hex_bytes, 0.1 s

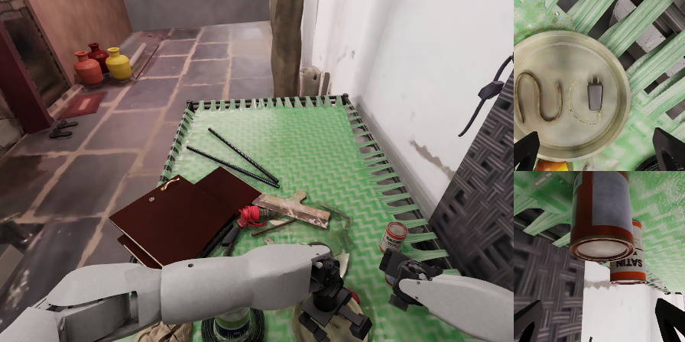R 439 702 360, 48 68 56, -81 11 57, 90. L 178 719 218, 21 96 -21, -71 0 -70, 89. Base. Camera 886, 0 68 74, 100 0 0

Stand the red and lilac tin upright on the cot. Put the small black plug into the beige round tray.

done
